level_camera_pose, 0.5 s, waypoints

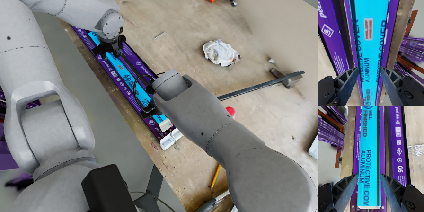R -16 674 348, -20 94 27, 80 0 59, 46. L -211 673 614, -14 97 20, -80 0 -59, 46. Camera 735, 0 88 48, 100 0 0
R496668337480594527580500559046 L447668403486597520420500441046

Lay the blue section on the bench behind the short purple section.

R509658341484594529580496559030 L461658408486597520420500440030
